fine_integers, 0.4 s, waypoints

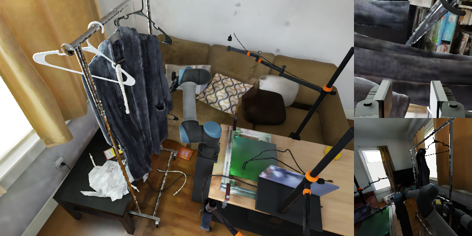R 377 392 918, -94 30 -14, 18 11 -98, 30. Camera -862 -11 1932, 67 19 -72, 27 -96 0
37682,39196,91764,-13466,-11685,8063,2976

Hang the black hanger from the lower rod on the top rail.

38854,37511,75481,-14356,-11288,8370,2974
